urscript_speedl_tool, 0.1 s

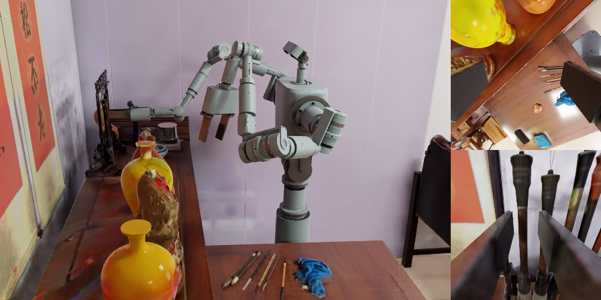R -517 531 1937, -99 1 -12, -12 0 99, 28. L -48 475 1435, -28 96 -4, 57 20 79, 88. Camera 1059, 0 34 94, 100 0 0

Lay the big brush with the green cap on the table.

speedl(in_tool([-0.006, -0.001, 0.019, 0.00, 0.00, 0.00]), a=5) # right
rq_move(176) # right
speedl(in_tool([0.000, 0.000, 0.000, 0.00, 0.00, 0.00]), a=5) # left
rq_move(1) # left
